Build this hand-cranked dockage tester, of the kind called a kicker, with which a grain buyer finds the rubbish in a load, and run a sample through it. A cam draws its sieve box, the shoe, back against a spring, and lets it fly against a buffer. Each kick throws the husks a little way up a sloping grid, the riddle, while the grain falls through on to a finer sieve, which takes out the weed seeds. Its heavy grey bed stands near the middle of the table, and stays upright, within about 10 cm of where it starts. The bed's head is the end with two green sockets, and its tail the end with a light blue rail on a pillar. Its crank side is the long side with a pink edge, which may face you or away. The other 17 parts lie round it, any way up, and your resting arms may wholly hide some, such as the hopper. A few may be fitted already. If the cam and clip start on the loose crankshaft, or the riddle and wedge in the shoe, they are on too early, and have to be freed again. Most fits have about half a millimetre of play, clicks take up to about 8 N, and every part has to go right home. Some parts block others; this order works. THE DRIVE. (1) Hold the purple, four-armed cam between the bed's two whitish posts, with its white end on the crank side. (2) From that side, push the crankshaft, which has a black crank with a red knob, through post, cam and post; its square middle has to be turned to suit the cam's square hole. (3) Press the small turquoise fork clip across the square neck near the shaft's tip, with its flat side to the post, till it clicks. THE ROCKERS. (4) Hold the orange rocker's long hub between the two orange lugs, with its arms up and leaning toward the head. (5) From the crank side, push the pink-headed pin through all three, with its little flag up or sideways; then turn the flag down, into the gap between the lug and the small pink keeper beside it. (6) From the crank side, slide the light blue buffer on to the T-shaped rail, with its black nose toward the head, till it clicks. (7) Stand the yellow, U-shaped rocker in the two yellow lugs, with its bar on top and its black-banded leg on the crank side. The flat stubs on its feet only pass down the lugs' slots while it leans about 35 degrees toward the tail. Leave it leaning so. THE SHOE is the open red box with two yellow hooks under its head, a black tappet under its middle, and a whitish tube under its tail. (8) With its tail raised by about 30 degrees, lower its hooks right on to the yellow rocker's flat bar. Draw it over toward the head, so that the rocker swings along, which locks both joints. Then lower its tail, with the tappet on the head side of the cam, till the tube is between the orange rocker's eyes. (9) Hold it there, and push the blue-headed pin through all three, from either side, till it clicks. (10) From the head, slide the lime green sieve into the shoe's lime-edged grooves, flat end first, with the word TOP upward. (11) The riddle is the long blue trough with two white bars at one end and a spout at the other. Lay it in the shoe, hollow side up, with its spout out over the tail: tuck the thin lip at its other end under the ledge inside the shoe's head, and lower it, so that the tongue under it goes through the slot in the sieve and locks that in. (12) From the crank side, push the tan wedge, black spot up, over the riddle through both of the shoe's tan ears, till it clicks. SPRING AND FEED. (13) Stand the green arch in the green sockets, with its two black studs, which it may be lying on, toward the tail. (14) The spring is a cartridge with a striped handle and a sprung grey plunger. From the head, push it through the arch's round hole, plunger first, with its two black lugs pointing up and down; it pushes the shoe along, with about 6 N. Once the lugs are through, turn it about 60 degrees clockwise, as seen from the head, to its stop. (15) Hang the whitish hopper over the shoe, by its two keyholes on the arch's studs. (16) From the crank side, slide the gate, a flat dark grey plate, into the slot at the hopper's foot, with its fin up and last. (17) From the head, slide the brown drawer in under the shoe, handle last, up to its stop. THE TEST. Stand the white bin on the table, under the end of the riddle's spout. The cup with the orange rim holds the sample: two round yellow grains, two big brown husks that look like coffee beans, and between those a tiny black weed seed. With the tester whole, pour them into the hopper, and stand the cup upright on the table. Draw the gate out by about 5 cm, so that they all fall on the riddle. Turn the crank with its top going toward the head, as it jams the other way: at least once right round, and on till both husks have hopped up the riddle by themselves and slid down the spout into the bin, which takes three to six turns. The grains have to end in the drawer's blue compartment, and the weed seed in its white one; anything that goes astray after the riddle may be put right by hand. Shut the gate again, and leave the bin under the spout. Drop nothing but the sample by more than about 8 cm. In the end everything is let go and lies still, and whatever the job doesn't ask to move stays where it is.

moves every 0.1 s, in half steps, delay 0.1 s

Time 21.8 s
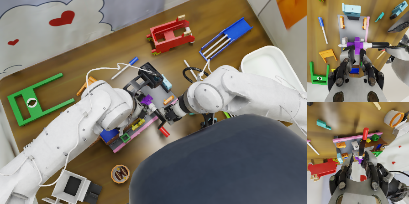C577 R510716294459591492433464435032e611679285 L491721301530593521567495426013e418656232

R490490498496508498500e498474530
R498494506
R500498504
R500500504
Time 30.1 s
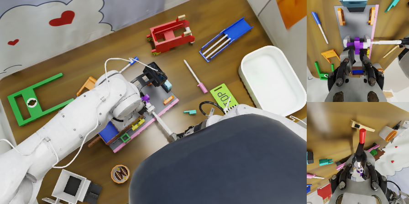C577 R517738275444582488434447446019e628683254 L489729304517598514563500422013e424650242

L501512498
L500512500
L502514501
L501512498
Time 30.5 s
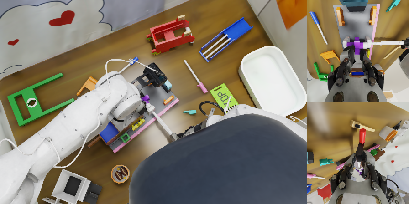C577 R517738275444582488434447447019e628683254 L489731304517598514563500422013e424651242

L500512500
Re496506490 L500516500
Re494508489 L501514498
L502506501
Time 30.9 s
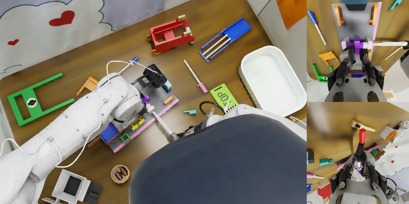C577 R517738275444582489434447446019e628683253 L488734304517598514563500422013e425652242

hold
hold
hold
hold
hold
